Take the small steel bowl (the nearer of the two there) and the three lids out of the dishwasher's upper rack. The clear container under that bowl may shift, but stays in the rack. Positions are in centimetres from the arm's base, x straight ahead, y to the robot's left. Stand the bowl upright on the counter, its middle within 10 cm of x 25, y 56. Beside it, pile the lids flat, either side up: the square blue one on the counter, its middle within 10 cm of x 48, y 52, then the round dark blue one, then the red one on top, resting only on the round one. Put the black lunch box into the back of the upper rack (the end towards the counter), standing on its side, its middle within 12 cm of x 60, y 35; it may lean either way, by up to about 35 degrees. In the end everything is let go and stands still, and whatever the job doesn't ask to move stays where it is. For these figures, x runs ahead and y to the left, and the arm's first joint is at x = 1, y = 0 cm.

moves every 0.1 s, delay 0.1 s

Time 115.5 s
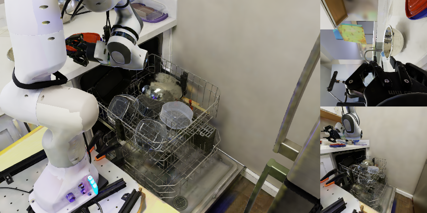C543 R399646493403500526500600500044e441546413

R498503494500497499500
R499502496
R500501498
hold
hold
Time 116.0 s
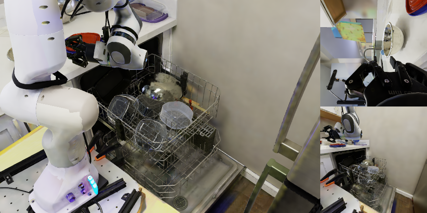C543 R399646491403500524500600500044e441546413

R501500502
R501500502
R501500502
R501500502
R501500502
hold
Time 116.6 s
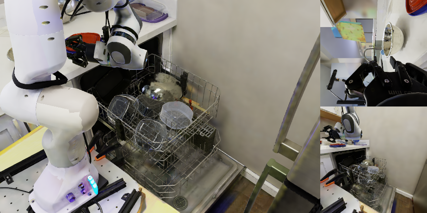C543 R399646491403500524500600500044e441546413

hold
hold
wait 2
R510504501505495498460
R520507502511489495460
R529509505516485493460
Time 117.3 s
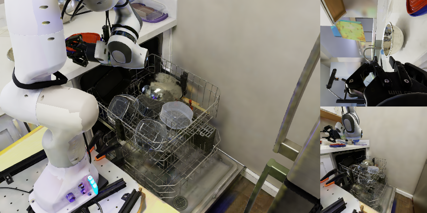C543 R400646491402502521502600502036e442546414

R534511507518484492470
R535513508519483492479
R534514508519482492488
R534514508519482492500
R534514508519481493500
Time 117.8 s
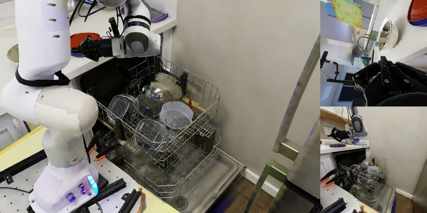C543 R411649491401511502511596526000e446551420

R534513508519481493500
R534512509519481493500
R534512509520482492500
R534511509520482492500
R534511508519481492500
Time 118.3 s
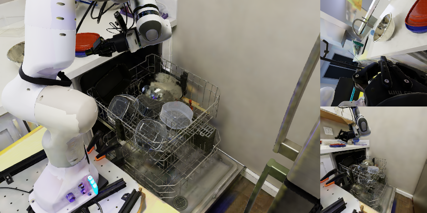C543 R424653493405525484513585551000e450556426

R534510508519481493500
R534510509519481493500
R533510509519481493500
R533510509519481493500
R532510509519481492500
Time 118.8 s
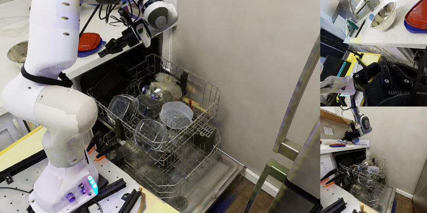C543 R437657494414542470508568573000e451560429

R531512511519482492500
R530515513520482492500
R527519515520482491500
R524522516520482491500
R520525518520482491500
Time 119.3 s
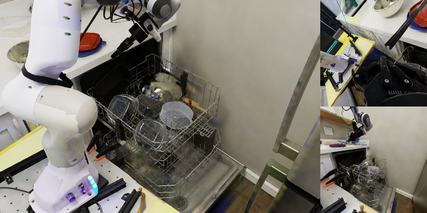C543 R449661496427558464496549587000e452561431

R518527519520481491500
R515529520520481491500
R513531521520481491500
R511534521520481491500
R509537520520481491500
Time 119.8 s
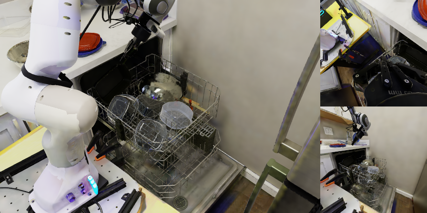C543 R458671502443575466480528594000e450562432

R507538519520481491500
R506539518520482491500
R505538517520482491500
R506538516520482491500
R506537515520481491500
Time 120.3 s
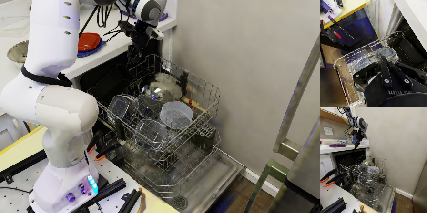C543 R462685510460588475460508591000e448562433

R506537515519481491500
R506537515519481490500
R506537515519481490500
R506537515520481490500
R506538515520482490500
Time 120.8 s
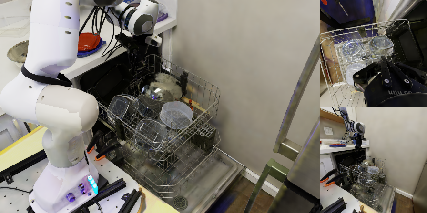C543 R466698517475596491440492580000e447563435

R504541514517484492500
R502544512514487493500
R501544511512489495500
R501533508509493497500
R499528506506496498500
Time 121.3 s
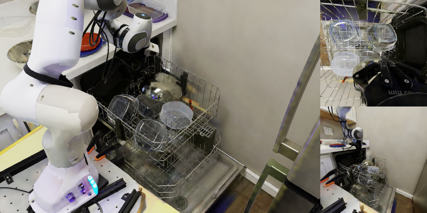C543 R468714522486599505425486565000e448568439

R498523506504498499500
R497521507504499500500
R496519508504499500500
R497518508503500500500
R498515508
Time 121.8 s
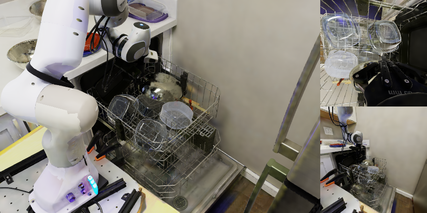C543 R467722522487599508423485562000e449574442

R499513508
R499512509503500500500
R499512508503500500500
R498512508503500500500
R499509507503500500500
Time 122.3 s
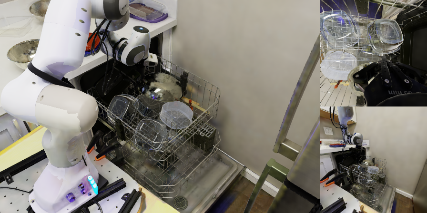C543 R467727523487599508423485562000e450577444

R499506507503500501500
R500504506
R500502506
R500501505
R499501505
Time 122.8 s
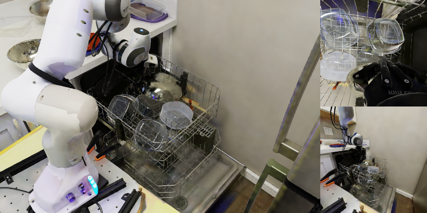C543 R467728523487599508423484561000e451578445

R499501504
R499502503
R500501501
hold
hold
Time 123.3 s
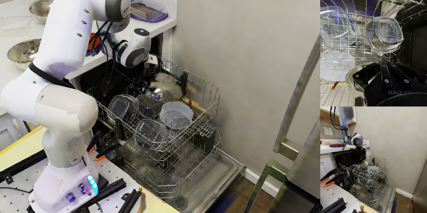C543 R467729524486598510423483561000e451579445

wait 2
R505513504
R511527507
R512530507
R515538508
R516540509
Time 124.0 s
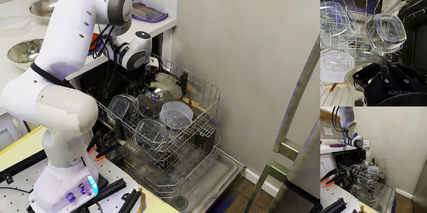C543 R468734526486598510423483561000e452583447

R513530509
R510526508
R506523506
R502518503
R499516499
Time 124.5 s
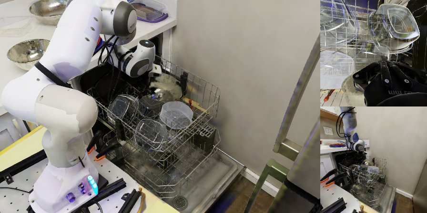C543 R471745527486599510423483561000e454593450

R496510496
R500500500
hold
hold
hold
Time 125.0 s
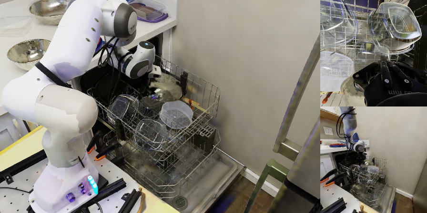C543 R471746527486598511423483561000e454594451

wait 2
R499498497
R496498495
R494498493
R492498491
R490498489
R489498488
R487498486
R486498484
